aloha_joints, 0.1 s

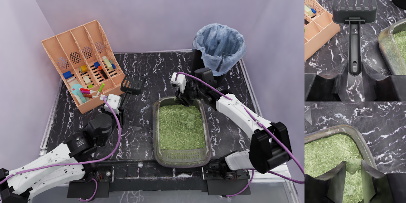R joints 23 78 55 -20 -33 -34, 304 -98 170, 36 73 -58, 93 -36 12, 28. L joints -56 38 34 -15 -36 -11, 218 150 221, 91 -30 -27, -32 -95 -2, 21. Camera -182 6 952, 51 1 -86, -1 -100 -2
[-0.971, 0.660, 0.585, -0.262, -0.628, -0.192, 0.24, 0.404, 1.359, 0.967, -0.354, -0.574, -0.600, 0.32]

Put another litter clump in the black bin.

[-0.971, 0.660, 0.585, -0.262, -0.628, -0.192, 0.00, 0.322, 1.297, 1.152, -0.465, -0.443, -0.395, 0.00]
